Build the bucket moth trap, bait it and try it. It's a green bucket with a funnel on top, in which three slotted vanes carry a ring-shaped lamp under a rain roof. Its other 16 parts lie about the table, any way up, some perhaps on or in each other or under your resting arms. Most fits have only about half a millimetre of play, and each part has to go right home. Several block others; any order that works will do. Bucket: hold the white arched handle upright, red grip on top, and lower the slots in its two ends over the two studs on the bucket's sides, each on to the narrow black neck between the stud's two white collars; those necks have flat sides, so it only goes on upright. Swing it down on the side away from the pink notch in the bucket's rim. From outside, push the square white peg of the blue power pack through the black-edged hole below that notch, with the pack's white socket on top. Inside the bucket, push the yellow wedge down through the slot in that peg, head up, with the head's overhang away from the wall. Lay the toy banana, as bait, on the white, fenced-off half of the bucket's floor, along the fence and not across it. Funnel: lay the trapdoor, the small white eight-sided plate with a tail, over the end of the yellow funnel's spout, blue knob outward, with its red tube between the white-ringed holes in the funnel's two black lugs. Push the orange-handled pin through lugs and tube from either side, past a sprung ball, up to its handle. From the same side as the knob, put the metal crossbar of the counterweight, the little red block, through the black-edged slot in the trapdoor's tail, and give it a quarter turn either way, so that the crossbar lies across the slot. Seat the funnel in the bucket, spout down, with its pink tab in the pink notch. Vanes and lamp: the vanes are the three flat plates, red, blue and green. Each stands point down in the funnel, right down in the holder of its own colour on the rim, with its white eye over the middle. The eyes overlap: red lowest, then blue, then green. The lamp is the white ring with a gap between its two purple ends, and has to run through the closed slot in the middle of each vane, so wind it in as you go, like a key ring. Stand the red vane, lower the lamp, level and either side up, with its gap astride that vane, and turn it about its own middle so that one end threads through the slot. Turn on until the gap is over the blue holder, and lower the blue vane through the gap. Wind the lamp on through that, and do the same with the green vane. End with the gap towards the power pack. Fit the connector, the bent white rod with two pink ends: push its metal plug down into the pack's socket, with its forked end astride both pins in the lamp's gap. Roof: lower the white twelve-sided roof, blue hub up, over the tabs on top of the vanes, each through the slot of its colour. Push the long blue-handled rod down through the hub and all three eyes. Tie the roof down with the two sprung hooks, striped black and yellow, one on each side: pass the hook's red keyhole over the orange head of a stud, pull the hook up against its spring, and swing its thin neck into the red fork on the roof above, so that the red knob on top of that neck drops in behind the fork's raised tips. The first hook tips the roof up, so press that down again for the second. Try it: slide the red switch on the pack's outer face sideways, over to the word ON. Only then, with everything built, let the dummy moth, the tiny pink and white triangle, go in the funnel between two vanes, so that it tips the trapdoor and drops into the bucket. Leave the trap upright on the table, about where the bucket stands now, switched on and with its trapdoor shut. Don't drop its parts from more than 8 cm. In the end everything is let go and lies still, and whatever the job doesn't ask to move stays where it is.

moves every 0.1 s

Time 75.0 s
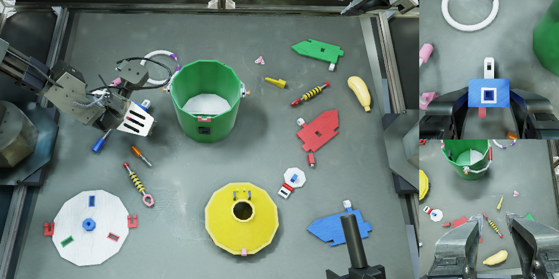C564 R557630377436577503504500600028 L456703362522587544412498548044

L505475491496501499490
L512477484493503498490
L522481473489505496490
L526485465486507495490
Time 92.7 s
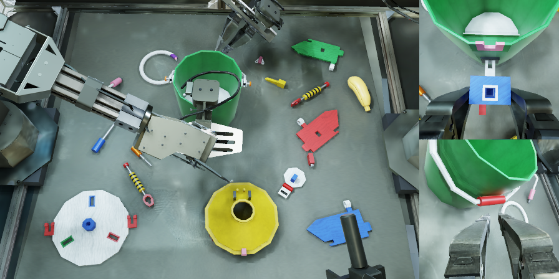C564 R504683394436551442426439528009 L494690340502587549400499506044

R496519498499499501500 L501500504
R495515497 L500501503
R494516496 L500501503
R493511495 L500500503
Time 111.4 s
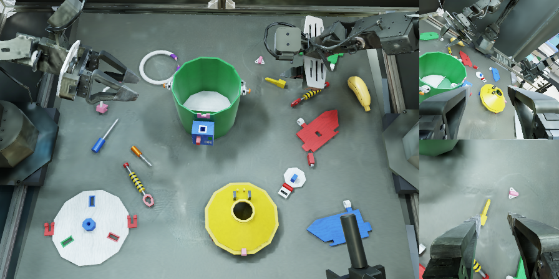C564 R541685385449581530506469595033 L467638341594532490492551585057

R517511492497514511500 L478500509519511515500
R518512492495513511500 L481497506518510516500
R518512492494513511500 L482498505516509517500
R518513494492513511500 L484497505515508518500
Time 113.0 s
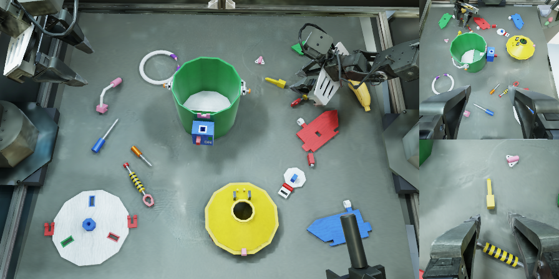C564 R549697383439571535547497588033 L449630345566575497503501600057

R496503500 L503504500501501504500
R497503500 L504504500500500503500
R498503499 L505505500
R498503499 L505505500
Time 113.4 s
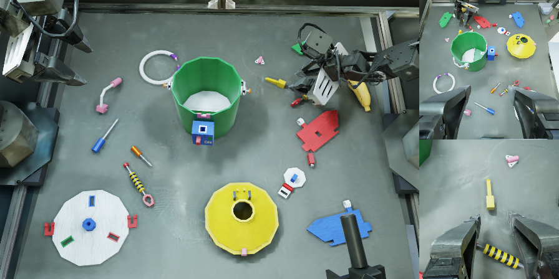C564 R548697383439571536548497588033 L449630345565576498503500600057

R498502499 L505505500
R498502499 L504503499
L502502499
hold
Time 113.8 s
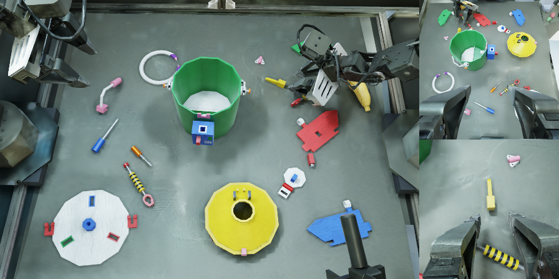C564 R548698383439571535547497588033 L450631345564577498503500600057

hold
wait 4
R496503503
R492506505
R491508505
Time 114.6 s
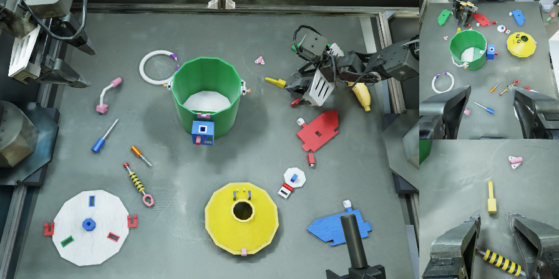C564 R546700384439571535546496589033 L450631345564577498503500600057

R494506502
R496505502
R496505502
R496506503
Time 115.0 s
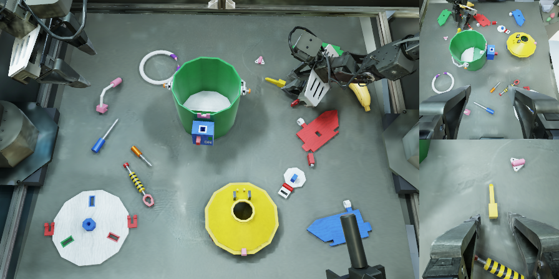C564 R545701385439571535546496589033 L450631345564577498503500600057

R495506503
R495505503
R496504502
R498502501
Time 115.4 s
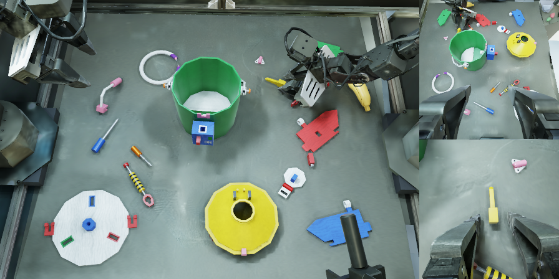C564 R543703386439571535546497589033 L450631345564577498503500600057

hold
hold
hold
R500500500500500501467
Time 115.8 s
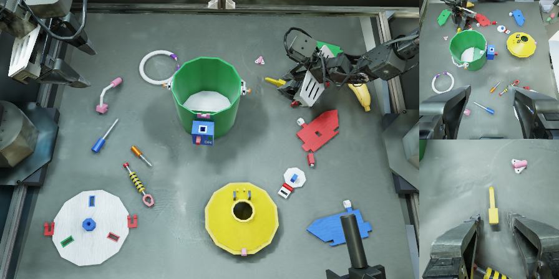C564 R543703386439571535546497589026 L450631345564577498503500600057

R500500500500500501467
R500500500500500500481
R502501500500501500491
R502501500500500500491
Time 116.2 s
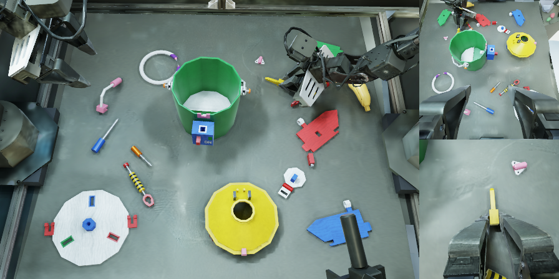C564 R542703386438570535546497589010 L450631345564577498503500600057

R502501499500500500491
hold
R502501500
R502501499
R502501500
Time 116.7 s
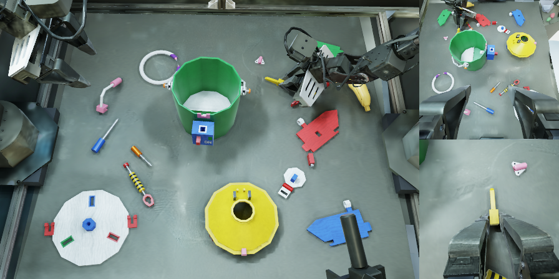C564 R542703386438570535546496589010 L450631345564577498503500600057

hold
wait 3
R499486500
R499474499499500500491
R491458494495504502491
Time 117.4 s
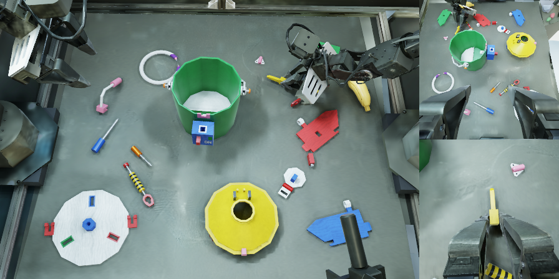C564 R543700385438571535547497588010 L450631345564577498503500600057

R483450491492508503491
R476446487489511504491
R474447485487513505491
R474450485485514505491
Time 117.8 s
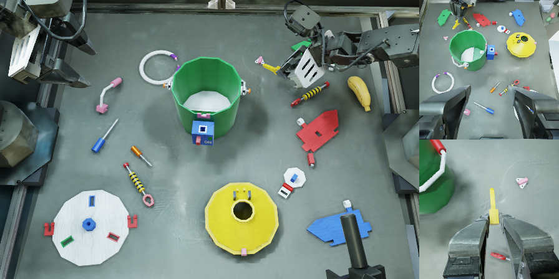C564 R538684382440573533559512580010 L450631345564577498503500600057

R475453486486512504491
R475457487484512504491
R475458487483513505491
R476460486482512504491
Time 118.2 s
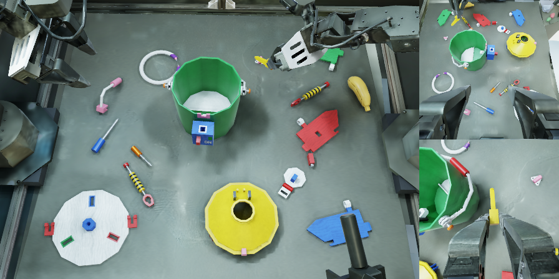C564 R530670377443578527572531563010 L450631345564577498503500600057

R476461485482511503491
R477465486482511501491
R477469486481510500491
R477472486481509499491
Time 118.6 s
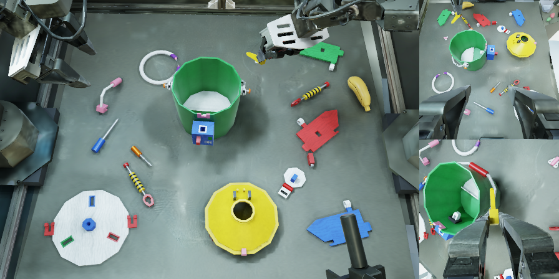C564 R524661373446583516579543543010 L450631345564577498503500600057

R478474485481509498491
R479477486481508497491
R479479485481507496491
R479482485481506495491
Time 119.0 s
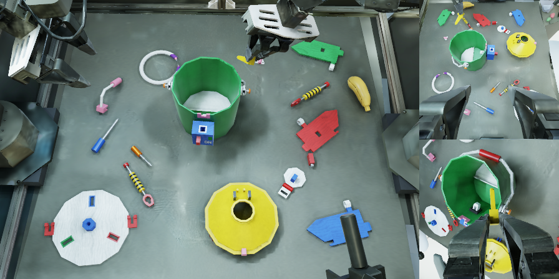C564 R518655368452587501585547522010 L450631345564577498503500600057

R480484487481507494491
R481486488481506493491
R482488488481506492491
R482490490481505491491
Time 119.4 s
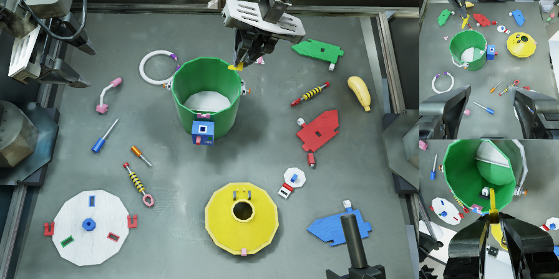C564 R512654363460590483591541504010 L450631345564577498503500600057

R483492490481504491491
R483492490482504491491
R483493489482503490491
R482492489482502490491
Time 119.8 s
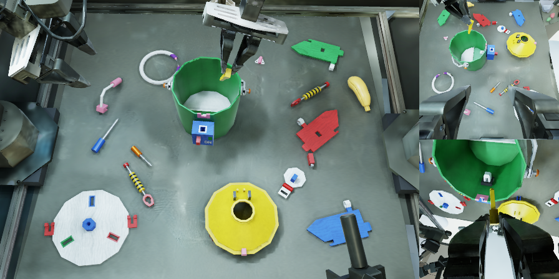C564 R506655359472589463596527491010 L450631345564577498503500600057

R483493488481501490491
R483495489482499490491
R482498488482498490491
R482505488483497490491
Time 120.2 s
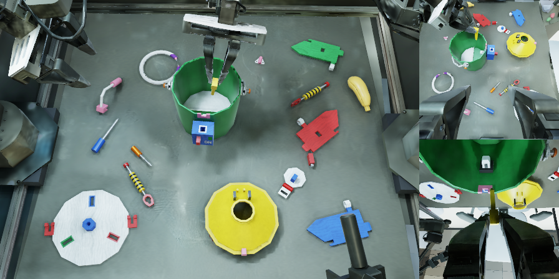C564 R501657355483582446598512486010 L450631345564577498503500600057

R482509487484496491491
R488513490490496495491
R492511494494497499491
R495508495497498500491
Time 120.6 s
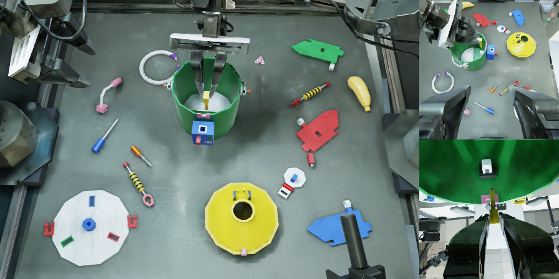C564 R497666352493574433599498488010 L450631345564577498503500600057

R496501496
R497498497500498503491
R497498497500498504491
R498499496500498503491
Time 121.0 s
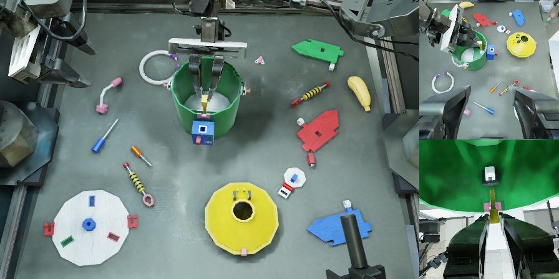C564 R496669353493574433599499488010 L450631345564577498503500600057

R499501496
R500498496
R500498496
R500499496
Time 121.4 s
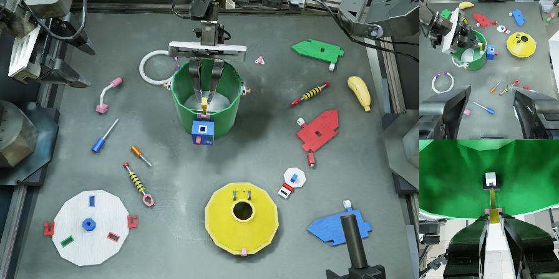C564 R496671352493574433599499488010 L450631345564577498503500600057

R500499496
R499496496
R500494496
R500493496
